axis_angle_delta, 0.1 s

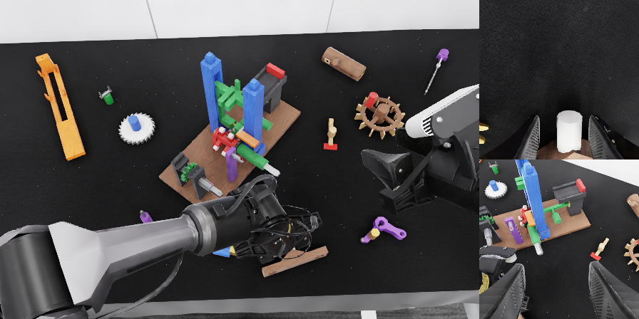R 224 -177 295, 67 41 -62, 50 -86 -2, 47. L 194 -74 21, 8 -24 -97, 28 -93 25, 37. Camera 2 -3 704, 47 0 -88, -4 -100 -2

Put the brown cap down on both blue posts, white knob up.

right position: 0.0 0.0 0.0; rotation: 0.69 0.70 0.21 0.1; gripper: 4.8
left position: 0.1 -0.2 -0.1; rotation: -0.80 -0.53 -0.29 0.4; gripper: 3.8
